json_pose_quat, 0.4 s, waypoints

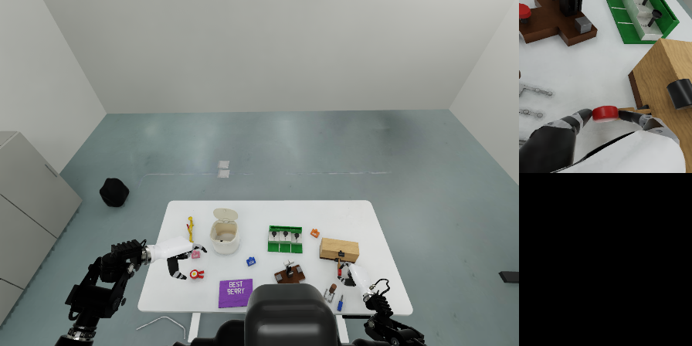R 349 -311 15, 43 63 -65, 90 -34 26, 28, tips -25 132 202, -32 178 214, -39 127 163, -60 130 156, -81 134 150. L 276 261 312, -36 -52 -78, 82 -57 0, 91, tips 26 91 187, 23 213 189, 37 127 148, 58 132 141, 79 136 135. Camera -72 22 1126, 69 1 -73, -2 -100 -3
{"right": {"position": [0.349, -0.311, 0.015], "rotation": [0.126, -0.716, -0.559, -0.398], "gripper": 0.028, "thumb": [-0.025, 0.132, 0.202], "index": [-0.032, 0.178, 0.214], "middle": [-0.039, 0.127, 0.163], "ring": [-0.060, 0.130, 0.156], "little": [-0.081, 0.134, 0.150]}, "left": {"position": [0.276, 0.261, 0.312], "rotation": [0.156, 0.836, 0.436, -0.294], "gripper": 0.091, "thumb": [0.026, 0.091, 0.187], "index": [0.023, 0.213, 0.189], "middle": [0.037, 0.127, 0.148], "ring": [0.058, 0.132, 0.141], "little": [0.079, 0.136, 0.135]}}

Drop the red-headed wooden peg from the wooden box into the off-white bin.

{"right": {"position": [0.358, -0.210, 0.113], "rotation": [0.155, -0.575, -0.680, -0.428], "gripper": 0.000}}
